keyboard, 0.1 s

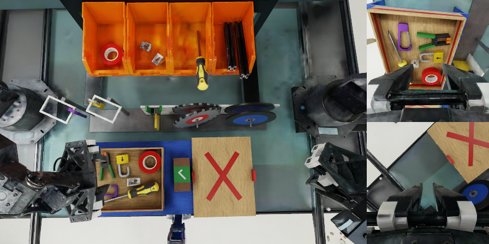R 279 441 -57, -17 96 -20, -77 0 64, 20. L -177 511 -39, 15 99 6, -13 -4 99, 53. Camera 682, 2 99 16, 100 -2 0

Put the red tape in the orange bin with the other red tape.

L> d24 r1 w2 k1 q1 j2
